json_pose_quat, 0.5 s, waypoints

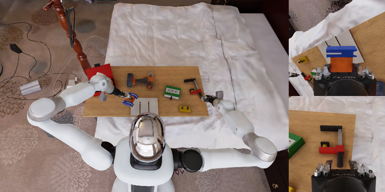R 567 -444 185, 69 20 -70, 24 -97 -4, 48. L 452 141 290, 14 -57 -81, 40 78 -48, 60. Camera -168 6 1376, 51 2 -86, 5 -100 1
{"right": {"position": [0.567, -0.444, 0.185], "rotation": [0.066, -0.916, -0.104, -0.382], "gripper": 0.048}, "left": {"position": [0.452, 0.141, 0.290], "rotation": [0.127, 0.177, 0.936, -0.278], "gripper": 0.060}}

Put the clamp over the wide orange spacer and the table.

{"right": {"gripper": 0.047}, "left": {"position": [0.432, 0.082, 0.239], "rotation": [0.114, 0.456, 0.862, -0.188], "gripper": 0.019}}
